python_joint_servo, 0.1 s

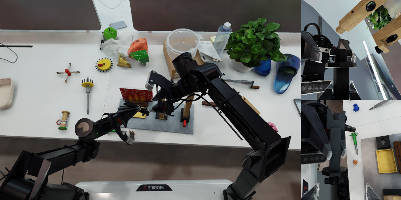R joints 30 102 101 -64 -42 -34, 299 -5 248, -7 74 -67, 94 -17 -29, 50. L joints -22 86 23 77 44 121, 289 57 235, 40 -90 17, 64 14 -76, 17. Camera -20 -14 863, 48 3 -88, -2 -100 -4
right.servo_j([0.522, 1.778, 1.755, -1.118, -0.725, -0.600])
right.gripper.move(0.050)
left.servo_j([-0.382, 1.498, 0.407, 1.348, 0.766, 2.107])
left.gripper.move(0.017)

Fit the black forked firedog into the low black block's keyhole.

right.servo_j([0.521, 1.781, 1.760, -1.126, -0.761, -0.605])
right.gripper.move(0.052)
left.servo_j([-0.384, 1.501, 0.404, 1.355, 0.735, 2.101])
left.gripper.move(0.000)
